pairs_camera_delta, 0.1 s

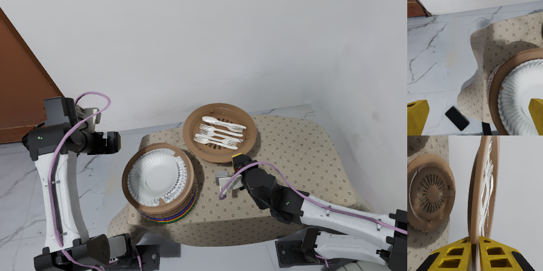R 105 76 799, -37 -57 74, -15 -75 -65, 6. L -321 24 739, -2 6 100, 100 -5 2, 94. Camera 943, -1 -55 -83

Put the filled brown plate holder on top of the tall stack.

R: position x=-40 y=+11 z=-19 rotation rx=-0.6 ry=-5.0 rz=-8.5 grip=-6 | L: position x=+0 y=+0 z=+0
